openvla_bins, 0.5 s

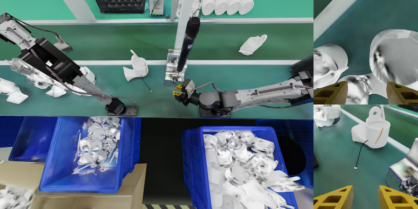R 106 -76 558, -76 -45 47, 58 -79 20, 26. L -536 -247 619, 10 12 99, 76 63 -15, 41. Camera 692, -3 -28 -96

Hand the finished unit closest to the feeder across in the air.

128 128 128 128 128 128 73 129 129 130 127 129 128 114
